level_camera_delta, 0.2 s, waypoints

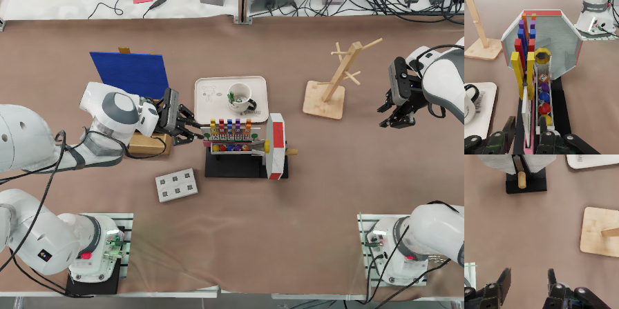R 437 741 370, -22 97 -5, 8 7 99, 45. L -117 832 363, 77 64 -1, -2 0 -100, 30. Camera 1046, -1 95 32, 100 1 0

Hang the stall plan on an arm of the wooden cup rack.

R500500500500500500499 L516512504500501500501
